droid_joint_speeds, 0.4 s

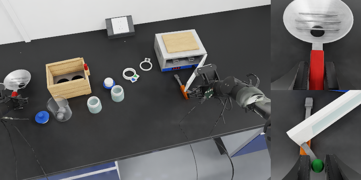R joints -10 103 -60 30 22 -41, 432 -326 75, 57 9 -82, 16 -99 0, 15. L joints 17 131 -91 -69 18 82, 582 417 46, 78 -6 -62, -7 -100 0, 16. Camera 18 34 778, 55 -13 -82, -23 -97 0

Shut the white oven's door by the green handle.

[0.41, 0.44, -0.71, -0.97, 0.19, 1.36, 1.00, 0.00, 0.00, 0.00, 0.00, 0.00, 0.00, 1.00]
